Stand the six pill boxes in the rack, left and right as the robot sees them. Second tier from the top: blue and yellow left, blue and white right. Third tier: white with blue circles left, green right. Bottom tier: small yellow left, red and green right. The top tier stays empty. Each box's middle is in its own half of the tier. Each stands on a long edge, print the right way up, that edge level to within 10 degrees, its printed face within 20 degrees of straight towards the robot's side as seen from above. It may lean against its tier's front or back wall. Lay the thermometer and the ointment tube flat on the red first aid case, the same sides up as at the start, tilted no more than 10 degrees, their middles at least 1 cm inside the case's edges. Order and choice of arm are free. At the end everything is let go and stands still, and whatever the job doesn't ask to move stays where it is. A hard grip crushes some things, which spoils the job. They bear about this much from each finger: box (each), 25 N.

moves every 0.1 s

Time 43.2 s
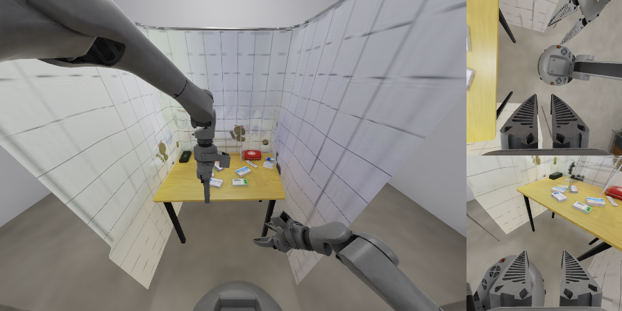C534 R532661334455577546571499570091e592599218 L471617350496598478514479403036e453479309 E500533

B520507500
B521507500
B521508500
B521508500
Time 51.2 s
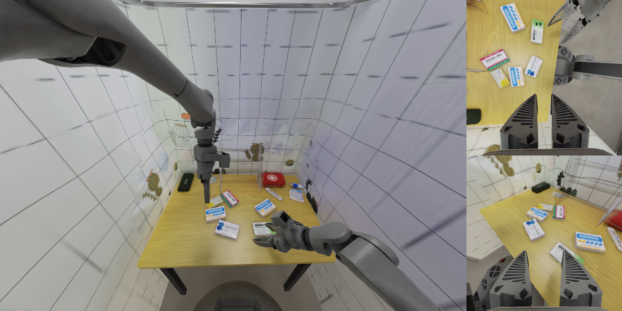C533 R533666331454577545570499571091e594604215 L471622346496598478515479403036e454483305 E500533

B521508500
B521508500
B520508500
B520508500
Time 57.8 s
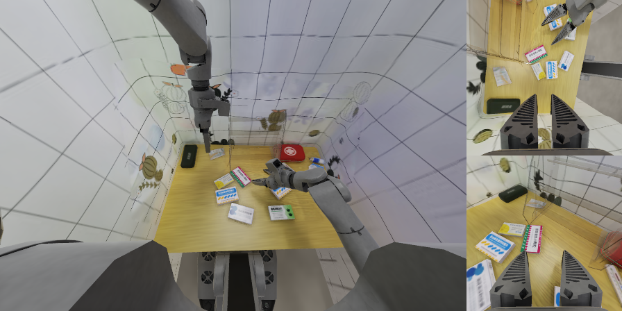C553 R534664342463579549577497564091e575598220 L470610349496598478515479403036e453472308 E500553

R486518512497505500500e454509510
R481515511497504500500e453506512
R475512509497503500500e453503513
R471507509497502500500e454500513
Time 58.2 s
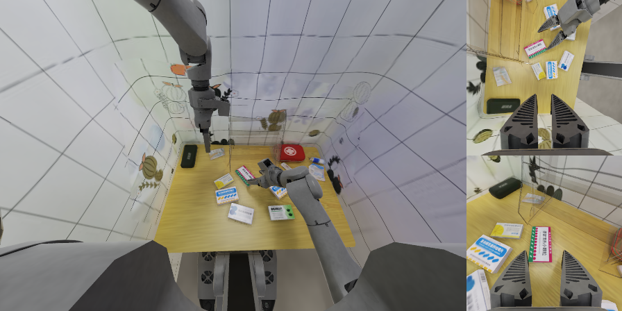C553 R528671345467582546580498560091e557600224 L470610349496598478515479403036e453472308 E500553

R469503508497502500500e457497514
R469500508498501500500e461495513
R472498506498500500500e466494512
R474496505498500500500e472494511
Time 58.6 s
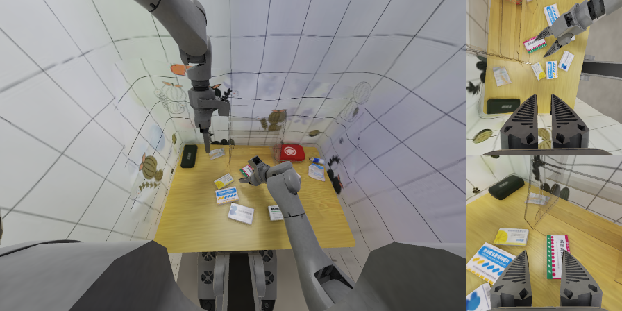C553 R517672347469584544581499559091e543599228 L470610349496598478515479403036e453472308 E500553

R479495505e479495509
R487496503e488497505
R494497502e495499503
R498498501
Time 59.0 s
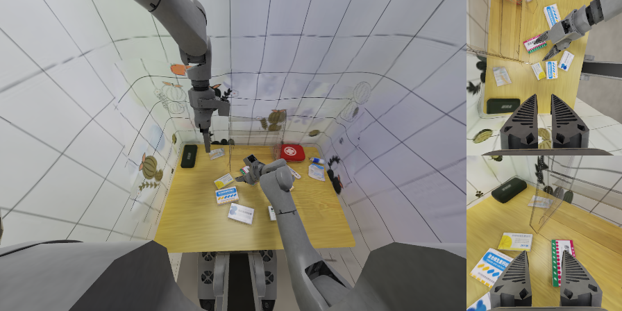C553 R513671348468584543581500559091e539598230 L470610349496598478515479403036e453472308 E500553

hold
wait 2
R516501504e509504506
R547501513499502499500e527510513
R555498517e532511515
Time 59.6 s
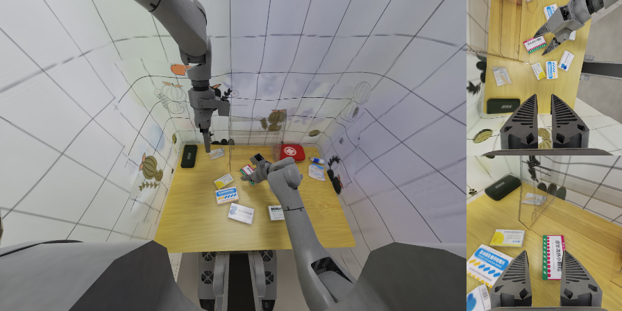C553 R524672350470585543582500558091e543599233 L470610349496598478515479403036e453472308 E500553

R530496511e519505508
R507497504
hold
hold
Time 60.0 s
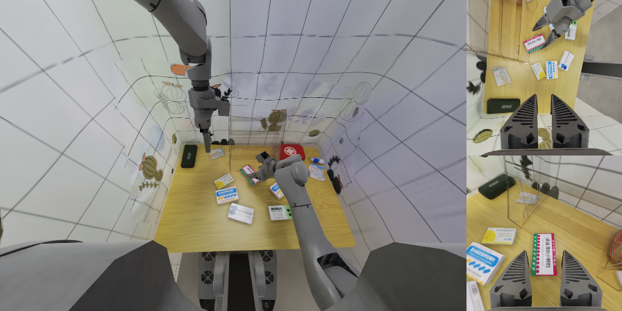C553 R529671352470585543582499558091e547601235 L470610349496598478515479403036e453472308 E500553

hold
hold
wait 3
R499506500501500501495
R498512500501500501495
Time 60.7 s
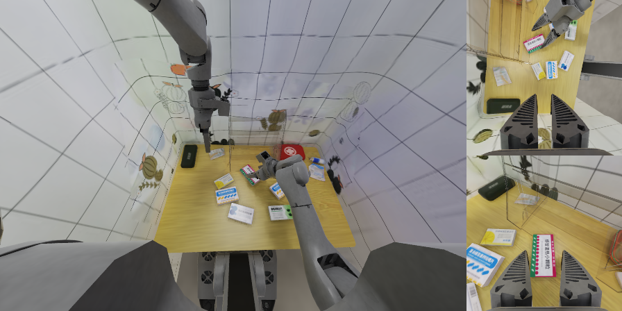C553 R529671353470585544582500557088e547601235 L470610349496598478515479403036e453472308 E500553

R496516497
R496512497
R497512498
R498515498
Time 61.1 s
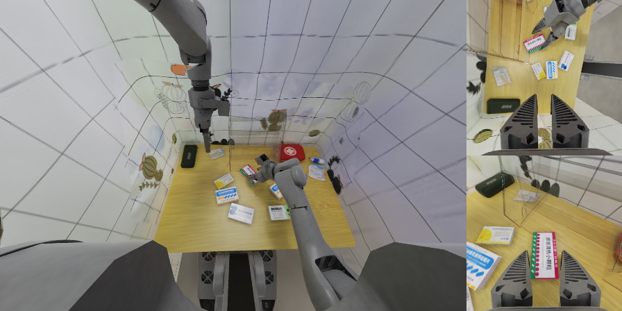C553 R528677353469584544582500557086e545600234 L470610349496598478515479403036e453472308 E500553

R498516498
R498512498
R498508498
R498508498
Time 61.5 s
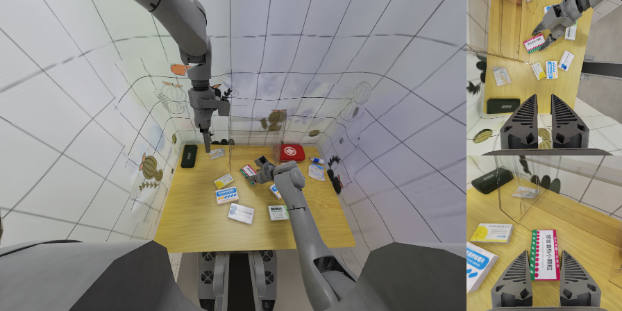C553 R528681353469584544582500557086e544600234 L470610349496598478515479403036e453472308 E500553

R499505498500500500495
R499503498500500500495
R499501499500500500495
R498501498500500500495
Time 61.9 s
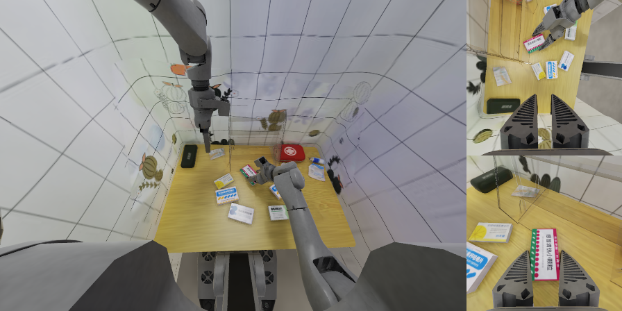C553 R528682353470584544582500557078e544600234 L470610349496598478515479403036e453472308 E500553

R499501498500500500495
R499501498500499500495
R499501499500499500495
R499501499500500500495
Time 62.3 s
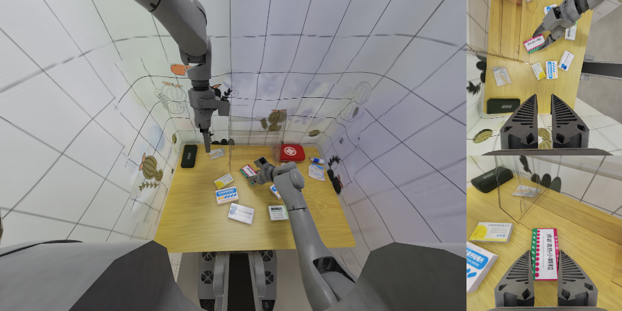C553 R528682352469584544582500558071e544600233 L470610349496598478515479403036e453472308 E500553

R500500500500500500495
R500500500500500500495
R500500500500500500495
R500500500500500500495
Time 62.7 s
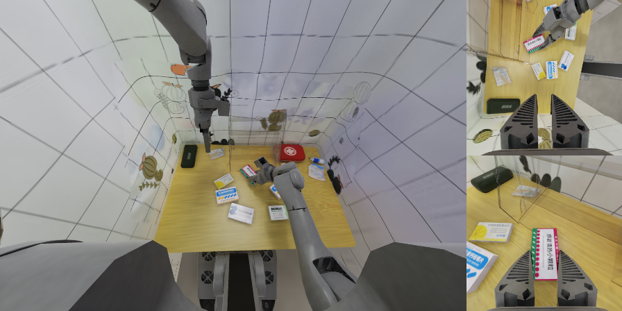C553 R528682352469584544582500557069e544600232 L470610349496598478515479403036e453472308 E500553

R502488492503497498508
R503475484505495496500
R504478486508491492500
R506487492509489489500e521499474
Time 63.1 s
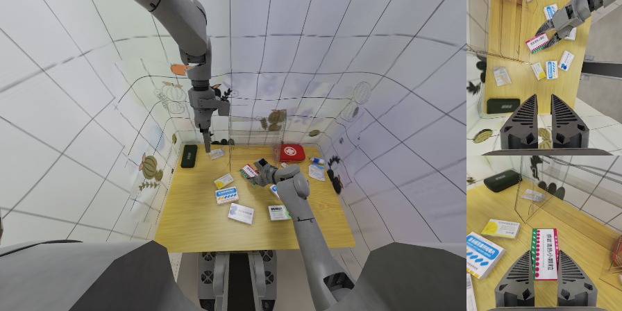C553 R528674348471583548576489564069e548599225 L470610349496598478515479403036e453472308 E500553

R506489496511488488500
R507488497511488488500
R505488496511488488500
R505487498511487488500
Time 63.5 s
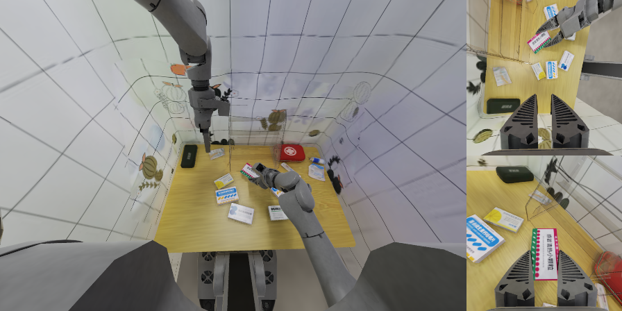C553 R529670348475579555563470572069e556598217 L470610349496598478515479403036e453472308 E500553

R505487498511487488500
R505486498512488488500
R504485498511487488500
R504485498511487488500
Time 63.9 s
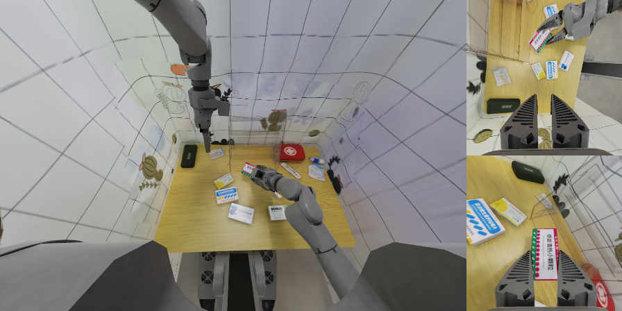C553 R531663348477573564540447575069e567596209 L470610349496598478515479403036e453472308 E500553

R505483500512487488500
R504484499511487488500
R504482500511487488500
R504481501511487489500
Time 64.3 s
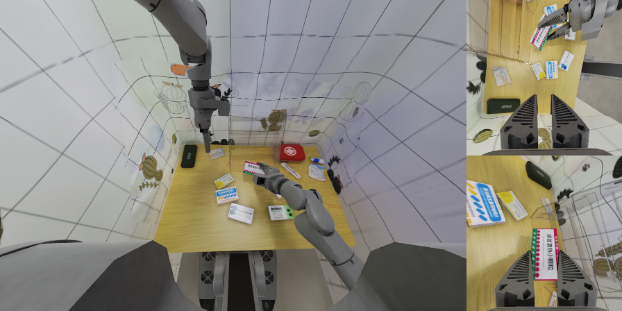C553 R532657348477567570519432571069e576593206 L470610349496598478515479403036e453472308 E500553

R506481502511488489500
R507481503512488488500
R506480503512487488500
R505479503511487488500
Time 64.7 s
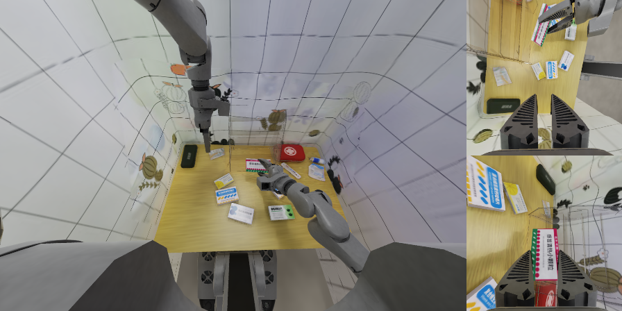C553 R535648350473558577493419559069e589588204 L470610349496598478515479403036e453472308 E500553

R505478503511487488500
R505478504511487488500
R505478504511487488500
R505477504512487488500
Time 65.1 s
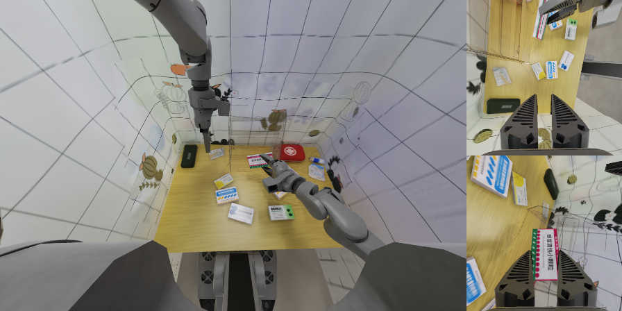C553 R537640352469551580473415544069e599583206 L470610349496598478515479403036e453472308 E500553

R505477504511487488500
R505477504511487488500
R505476505511487489500
R505477504511487489500
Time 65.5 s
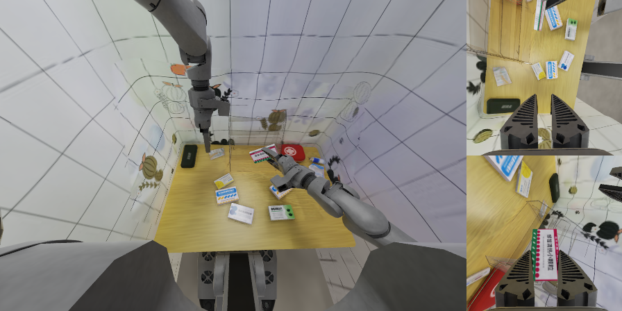C553 R540629355462543582453415524069e610576209 L470610349496598478515479403036e453472308 E500553

R505478504511487488500
R505478504510487488500
R502488501506492493500
R499500497501497497500
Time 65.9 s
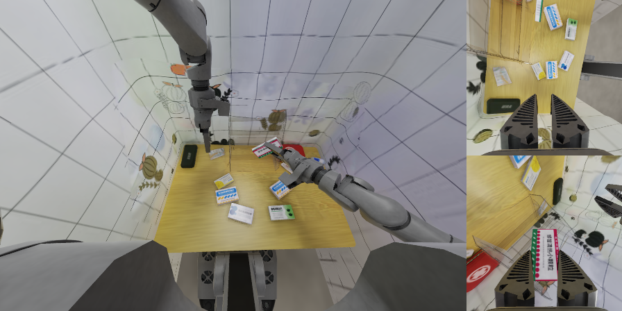C553 R542621357456538581439421504069e618568213 L470610349496598478515479403036e453472308 E500553

R499502498
hold
hold
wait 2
L509500504501501499500e501501501
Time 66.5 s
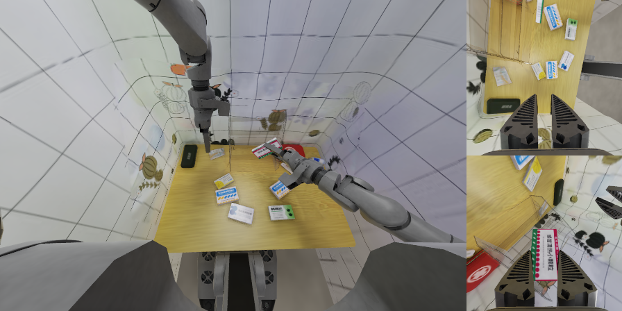C553 R542621357456539581439421504069e618568213 L471610349496598478515479403036e454472308 E500553

L535500514504503496500e507505503
L567500524507505493500e515510506
L594498526509505490500e521515508
L610494519508503487500e524518508
